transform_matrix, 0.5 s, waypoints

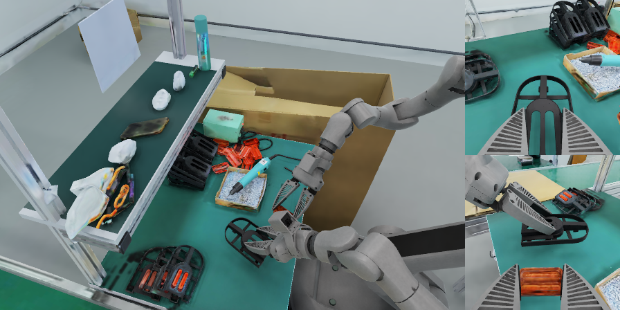R 429 103 94, 36 70 -61, 89 -46 -1, 64. L 500 216 91, 67 -30 -68, -40 -92 1, 54. Camera 426 727 983, 19 -67 -72, -96 -27 0
right matrix: 0.287 0.889 0.358 0.429 0.543 -0.459 0.704 0.103 0.789 -0.008 -0.614 0.094; gripper: 0.064
left matrix: 0.630 -0.396 0.668 0.500 -0.264 -0.918 -0.296 0.216 0.730 0.010 -0.683 0.091; gripper: 0.054

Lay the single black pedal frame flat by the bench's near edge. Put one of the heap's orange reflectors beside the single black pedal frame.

right matrix: 0.282 0.892 0.353 0.431 0.545 -0.451 0.707 0.128 0.790 -0.007 -0.613 0.053; gripper: 0.060
left matrix: 0.638 -0.406 0.654 0.454 -0.282 -0.914 -0.291 0.220 0.716 0.001 -0.698 0.070; gripper: 0.013
